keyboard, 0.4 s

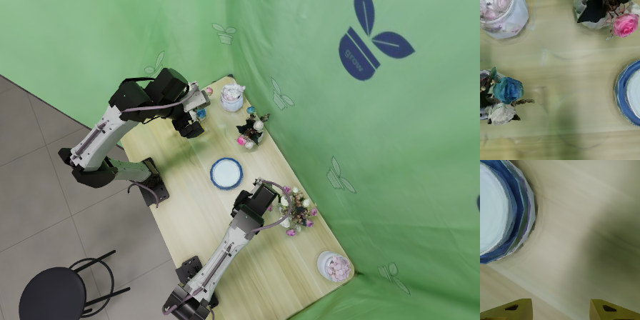R 32 882 71, -1 94 34, 84 19 -51, 29. L -150 731 333, 41 88 23, 45 2 -89, 94. Camera 1035, 0 97 24, 100 0 0

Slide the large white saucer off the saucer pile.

R> a9 f19 w29 q4 j2 x1
